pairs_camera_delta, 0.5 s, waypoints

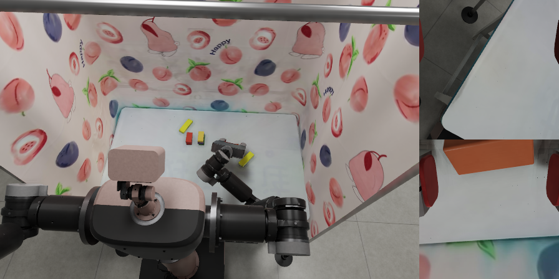R 125 23 1407, 18 -10 98, -96 -25 15, 87. L -625 28 1007, 8 -6 99, 83 -55 -10, 106. Camera 1231, 0 -53 -85

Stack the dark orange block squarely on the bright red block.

R: position x=+0 y=+0 z=+5 rotation rx=+0.1 ry=+0.0 rz=-0.3 grip=-1
